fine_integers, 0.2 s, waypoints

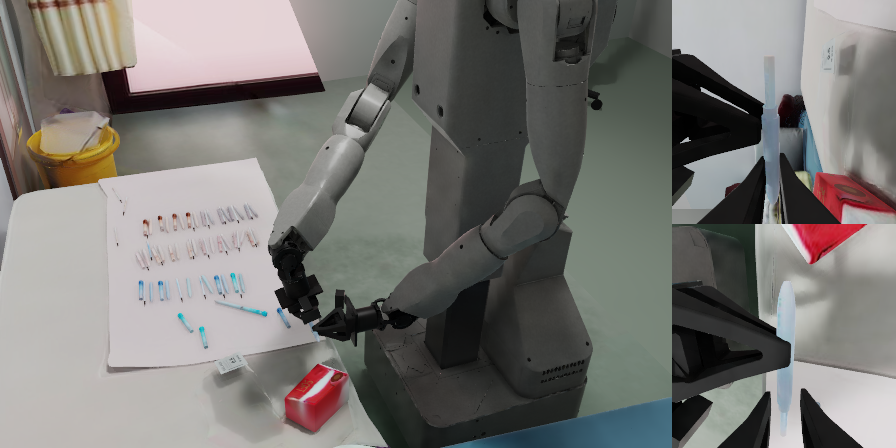R 457 86 133, -24 2 -97, 97 0 -24, 19. L 445 119 117, 100 -2 1, 1 -1 -100, 10. Base. Camera 831 1342 1298, -28 -78 -56, -94 33 0
45650,8593,13273,-20849,-20835,2412,1949,44503,11861,11720,-12009,12163,-12299,965,0,0,0

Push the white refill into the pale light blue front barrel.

45621,8113,12990,-20894,-20807,2515,2142,44665,12806,11648,-12069,12127,-12031,521,-2,0,2
